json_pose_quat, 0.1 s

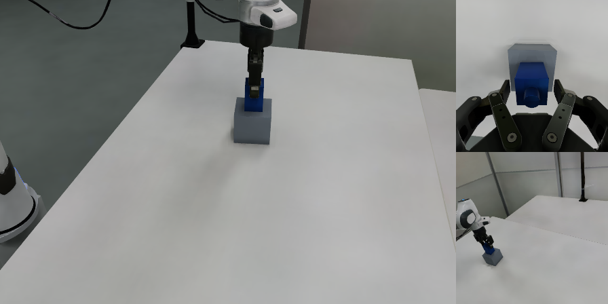R 551 320 135, 0 0 -100, 19 -98 0, 71. Camera 722 -545 617, -21 77 -61, 97 26 0
{"arm": {"position": [0.551, 0.320, 0.135], "rotation": [0.000, -0.996, -0.093, 0.001], "gripper": 0.071}}

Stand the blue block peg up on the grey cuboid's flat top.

{"arm": {"position": [0.552, 0.320, 0.159], "rotation": [0.000, -0.996, -0.093, 0.000], "gripper": 0.088}}
